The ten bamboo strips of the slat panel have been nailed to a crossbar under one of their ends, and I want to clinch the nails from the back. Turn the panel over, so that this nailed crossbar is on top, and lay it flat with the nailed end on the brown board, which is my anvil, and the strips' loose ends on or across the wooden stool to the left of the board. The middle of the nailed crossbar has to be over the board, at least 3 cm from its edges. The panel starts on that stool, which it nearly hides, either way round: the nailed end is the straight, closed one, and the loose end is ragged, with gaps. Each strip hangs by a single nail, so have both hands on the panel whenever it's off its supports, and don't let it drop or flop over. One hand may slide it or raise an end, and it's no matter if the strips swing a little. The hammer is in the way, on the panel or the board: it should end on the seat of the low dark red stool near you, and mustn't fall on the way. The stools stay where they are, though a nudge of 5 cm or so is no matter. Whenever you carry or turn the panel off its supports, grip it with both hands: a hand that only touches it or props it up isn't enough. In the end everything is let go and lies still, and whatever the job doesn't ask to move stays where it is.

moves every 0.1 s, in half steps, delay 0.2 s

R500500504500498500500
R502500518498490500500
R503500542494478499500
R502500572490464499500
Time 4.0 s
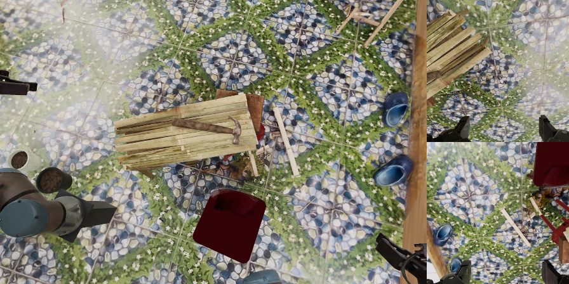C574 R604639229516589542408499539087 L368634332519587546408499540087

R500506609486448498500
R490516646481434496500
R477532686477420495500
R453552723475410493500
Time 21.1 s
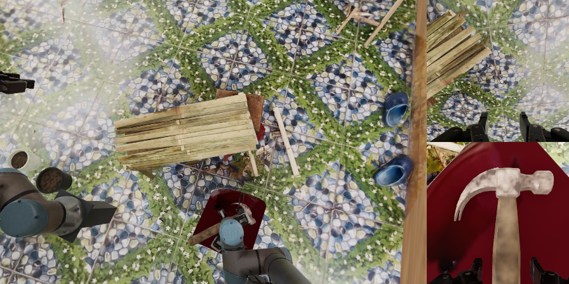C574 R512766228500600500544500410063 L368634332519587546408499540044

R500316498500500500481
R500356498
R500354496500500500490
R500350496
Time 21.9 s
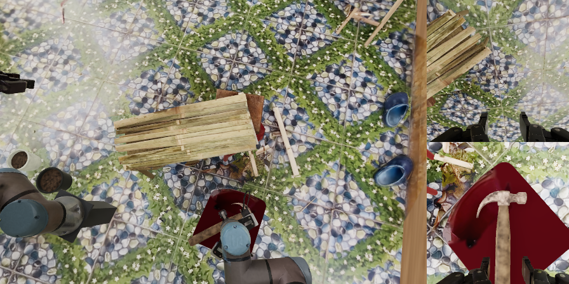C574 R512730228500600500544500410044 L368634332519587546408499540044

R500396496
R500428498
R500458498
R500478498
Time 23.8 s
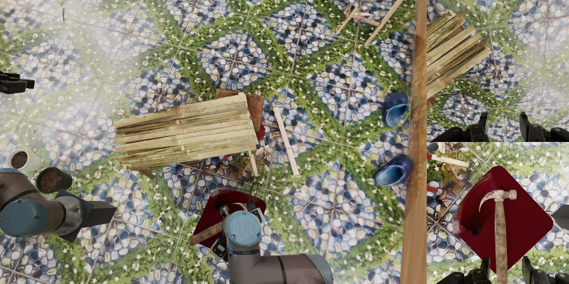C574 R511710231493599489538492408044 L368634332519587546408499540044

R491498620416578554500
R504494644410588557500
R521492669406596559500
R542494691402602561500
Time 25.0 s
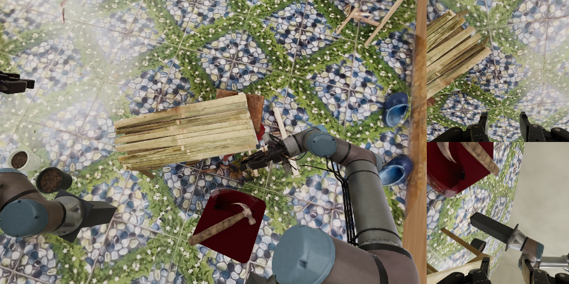C574 R524712287408528472486411456044 L368634332519587546408499540044

R652572638438568535500
R633566612449556528500
R602554579462540520500
R568536551475526513500
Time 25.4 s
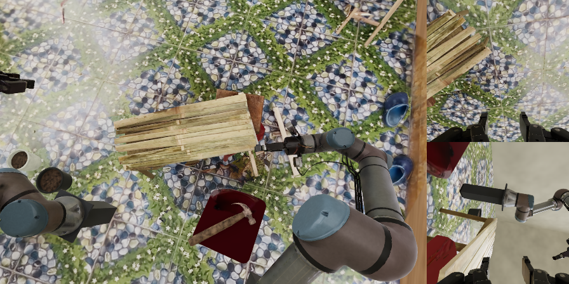C574 R542719306400509496492401486044 L368634332519587546408499540044

R541522528487516508500
R522512514493508505500
R513506507496504502500
R506504503
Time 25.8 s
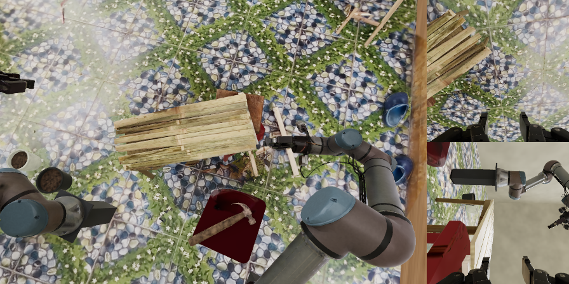C574 R551724313400503508497400498044 L368634332519587546408499540044

R504502502
hold
hold
hold
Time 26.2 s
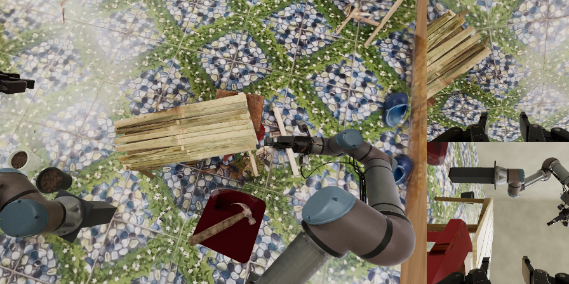C574 R552724314401502510498400500044 L368634332519587546408499540044

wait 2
L502502502498498500500
L507510505492496503500
L513520511484490504500
L522534520475484507500
L531550527463478510500
L538568534453470515500
L544584537444462518500
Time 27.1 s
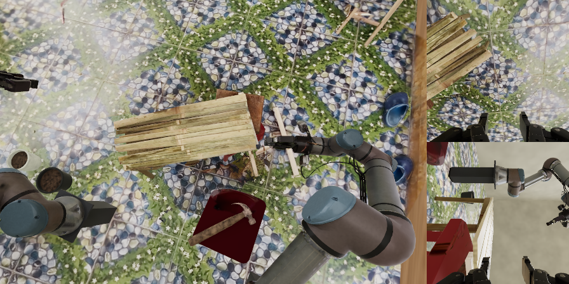C574 R553724314401502510498400500044 L370636333516590541407499537044

L549600541434452526500
L551614543429444530500
L551628545424436537500
L551640543420430543500
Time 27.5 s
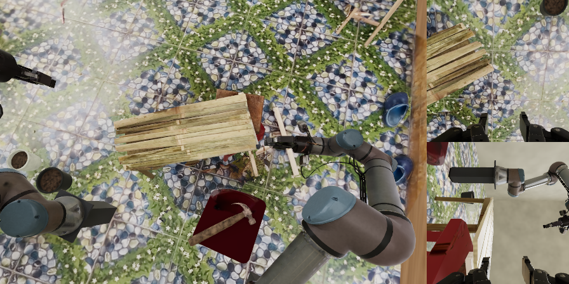C574 R553725314401502510498400500044 L375645337504597522403499523044

L549650541419426551500
L544660537418422560500
L540666532419422568500
L535670528420420573500
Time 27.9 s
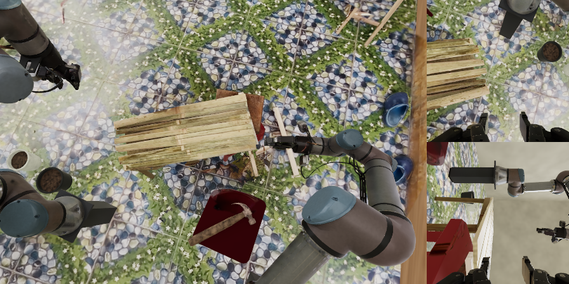C574 R552724314401502510498400500044 L380659342488599493401488501044

L531672523423422581500
L526672517425426585500
L521670512430430590500
L517666508434436592500
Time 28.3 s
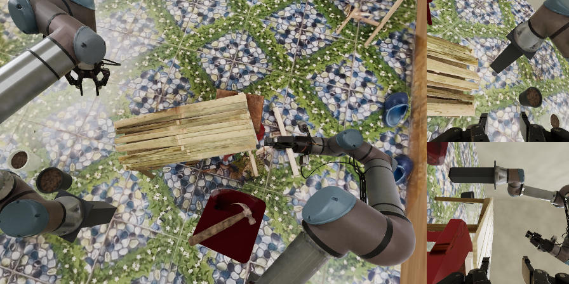C574 R552724314401502510498400500044 L385682346470581449415453477044

L513660505436442592500
L510652501440450591500
L506642497445458587500
L504628496451464580500
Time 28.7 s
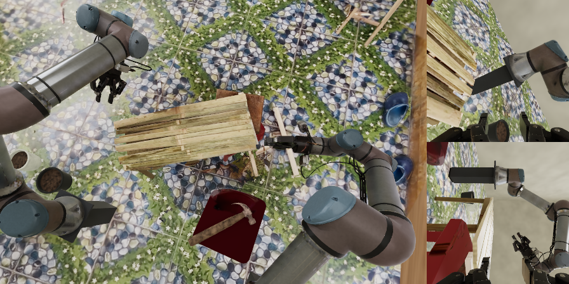C574 R552724314401502510498400500044 L388701347463549421446420476044

L503614494456472571500
L501598494463478563500
L501578494469484550500
L500558496478488537500
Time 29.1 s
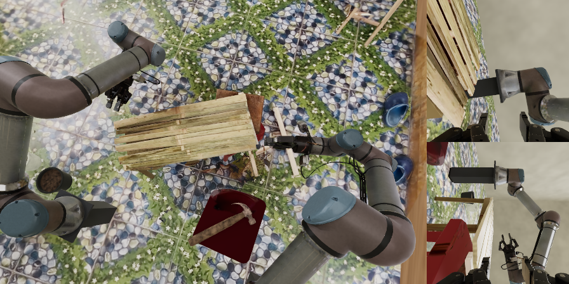C574 R552724314401502510498400500044 L388717346465518408479403489044

L500538498487492524500
L500522498491496513500
L500512500495498507500
L500506500
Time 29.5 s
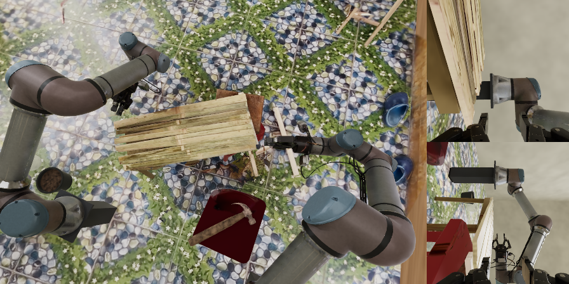C574 R552724314401502510498400500044 L388725346469503405496400498044

hold
hold
hold
hold
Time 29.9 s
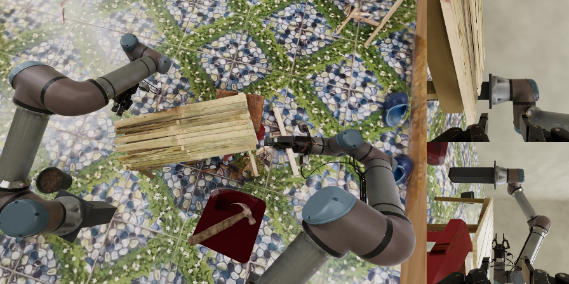C574 R552724314401502510498400500044 L388726346469500405498400500044

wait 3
R500512502 L498506500
R500524502 L494512499
R498536504 L490518499
R498534504 L490518499
R498538504 L488520499
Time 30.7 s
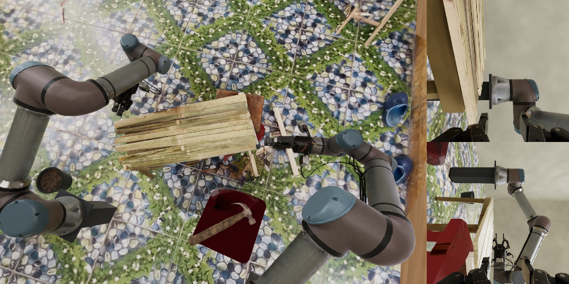C574 R552725314401502510498400500044 L388726346469500405498400500044

R496540504 L488522499500498500500
R497544506 L488524497
R496536504 L490520497
R489534505 L490522497
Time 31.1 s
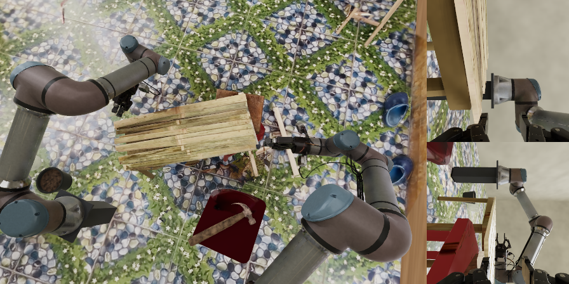C574 R552730315401502510498400500044 L387729346470500405498400500044

R481532506 L488522497
R475530507 L488524497
R466524506 L486526498
R460518506 L486526498
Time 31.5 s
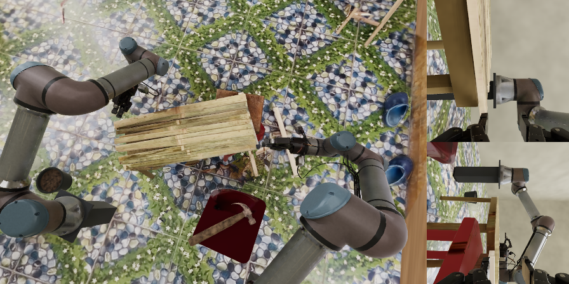C574 R551734315401502510498400500044 L386731346470500404498400500044

R454514505 L484528500
R462510502 L488522499
R462506502 L488520499500498500500
R462504502 L488520499
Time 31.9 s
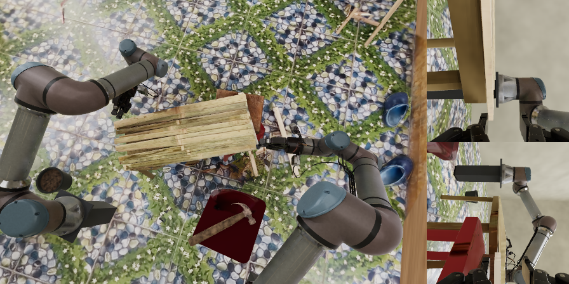C574 R547736316401502510498400500044 L384734346471500404498400500044

R462502502 L488520497
R464500504 L490520497
R468500504 L492516499
R474498503 L494510499
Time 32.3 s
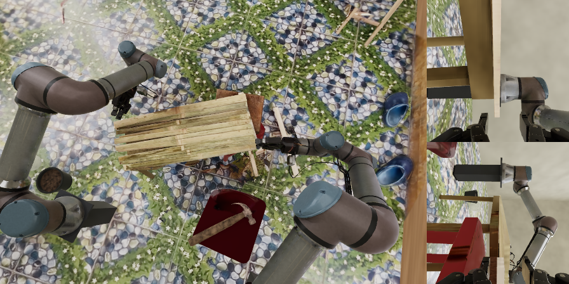C574 R543737316401502510498400500044 L383736346471501404498400500044

R482498502500500500460 L496506498
R488498501500500500460 L498504498
R492498501500500500460
R496500500
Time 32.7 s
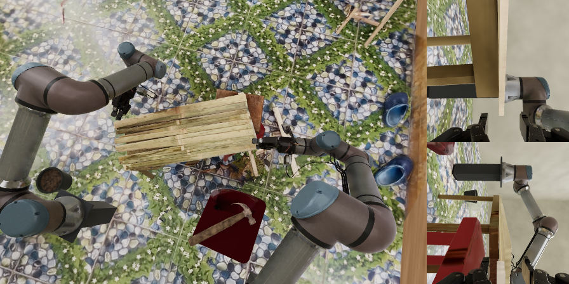C574 R540737317401502510498400500044 L382738346472501404498400500044

R498500500500500500465
R500500500500500500479
R500500500500500500484
R500500500500500500484
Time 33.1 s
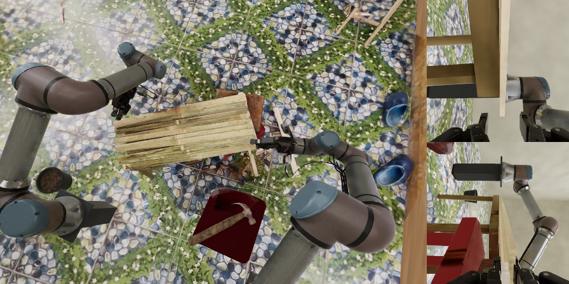C574 R539737317401502510498400500016 L382738345472501404498400500044

R500500500500500500484
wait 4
R496500496
R489500495
R485500492
R483500492
R483500492
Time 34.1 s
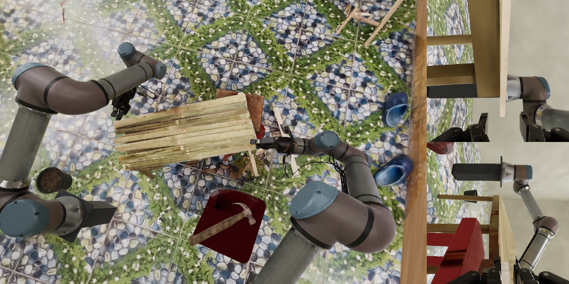C574 R538737317401502510498400500016 L382738345471500404498400500044

R483500492500502500490
R485500494
R485500494
R487500493
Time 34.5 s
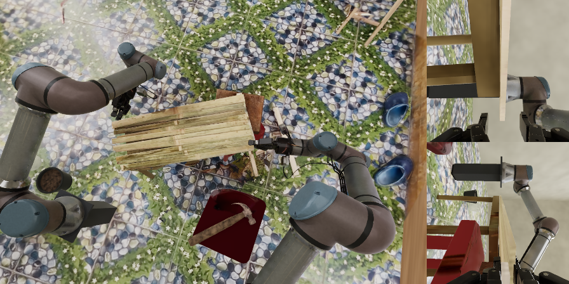C574 R536737316401502510498400500016 L382738345471500404498400500044

R487500495
R489500495
R489500495
R491500495
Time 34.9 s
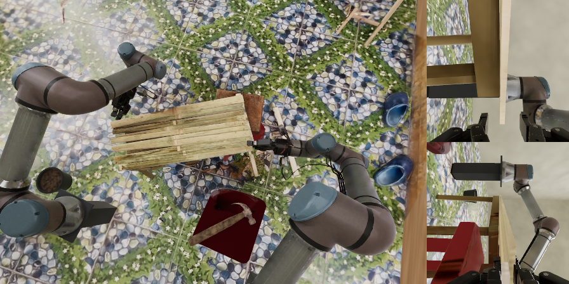C574 R535737315401502511498400500016 L382738345471500404498400500044

R491500495
R492500497
R492500497
R492500497
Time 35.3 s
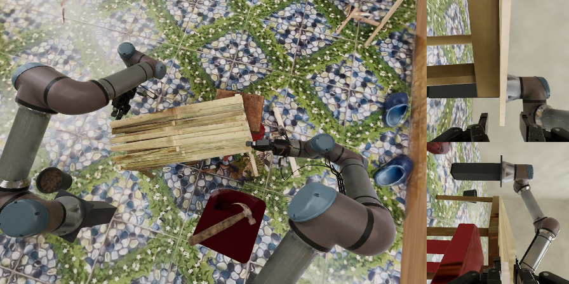C574 R534737314401502511498400500016 L382738345471500404498400500044

R492500497
R492500497
R492500497
R492500497
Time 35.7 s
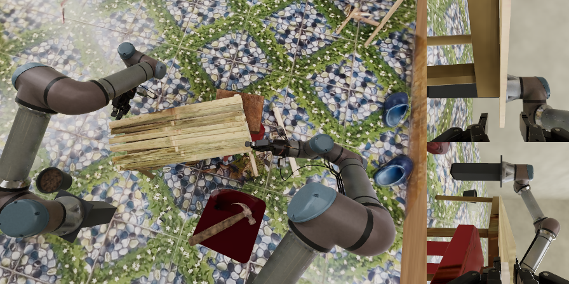C574 R533736314401502511498400500016 L382738345471500404498400500044

R494500497
R496500496
hold
hold
